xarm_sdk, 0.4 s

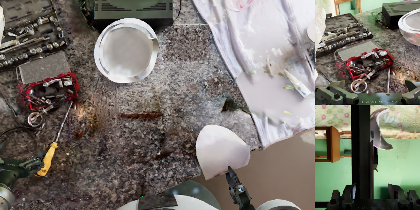R 155 -234 -1, 96 28 2, -2 -1 100, 55. L 295 343 165, 77 -22 -60, -27 -96 0, 102. Camera 95 -2 1256, 23 -3 -97, -12 -99 0
right.set_servo_cartesian([155.2, -234.4, -1.4, 88.9, -0.4, 106.6])
right.set_gripper_position(461)
left.set_servo_cartesian([295.4, 342.7, 164.7, -179.7, -53.3, -15.9])
left.set_gripper_position(850)

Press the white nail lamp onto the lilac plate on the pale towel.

right.set_servo_cartesian([122.6, -248.6, 17.0, 91.9, 4.1, 106.6])
right.set_gripper_position(464)
